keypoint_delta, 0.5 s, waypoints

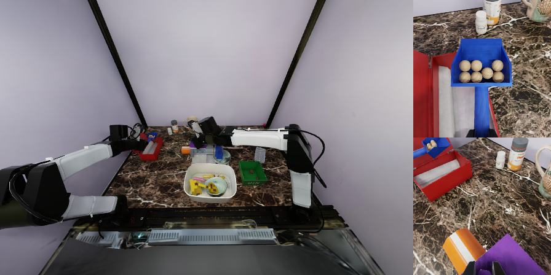R -78 446 499, -64 54 55, 66 2 75, 16. L -377 490 521, 16 62 77, 98 0 -20, 12. Camera 643, 0 65 76, 100 0 0

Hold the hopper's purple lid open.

R521500498477457503469467496 L534464459521508482547509484
